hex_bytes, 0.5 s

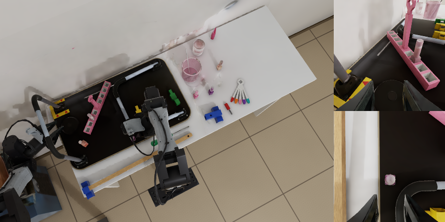R -121 1138 216, -51 82 -24, -43 0 91, 32. L -458 1150 245, 59 26 76, 79 0 -62, 36. Camera 1249, 0 97 26, 100 0 0

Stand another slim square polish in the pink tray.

8067F59207D8802868AC1800800800800800800A11
